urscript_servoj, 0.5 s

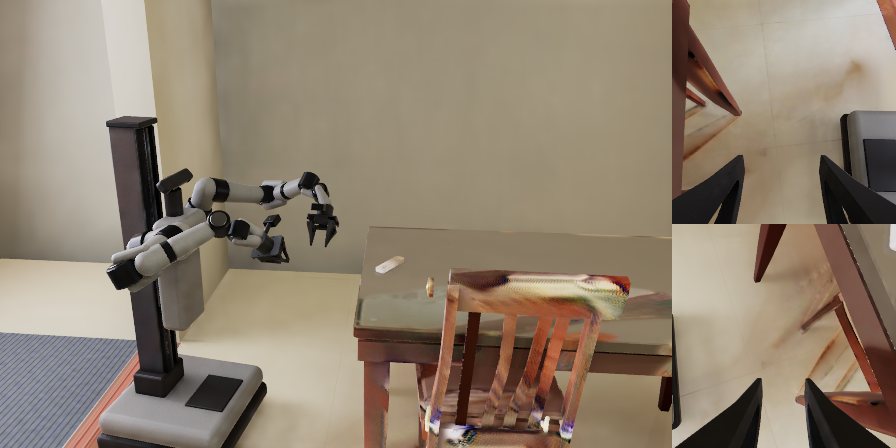R joints -23 83 19 -145 55 44 -55, 463 -128 833, 35 61 -71, 94 -20 29, 27. L joints -59 45 -27 -109 28 47 -77, 529 42 830, 1 -71 -71, -100 -2 1, 47. Torso joints 280. Base. Camera 1041 -1714 1565, -23 91 -34, 97 25 0
servoj([-0.4088, 1.4440, 0.3245, -2.5271, 0.9639, 0.7746, -0.9577]) # right
rq_move(179) # right
servoj([-1.0256, 0.7895, -0.4671, -1.9046, 0.4947, 0.8213, -1.3479]) # left
rq_move(121) # left
set_torso([0.280])
set_base([0.000, 0.000, 0.0000])

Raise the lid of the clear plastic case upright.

rq_move(177) # right
rq_move(122) # left
set_base([0.017, 0.018, -0.0134])
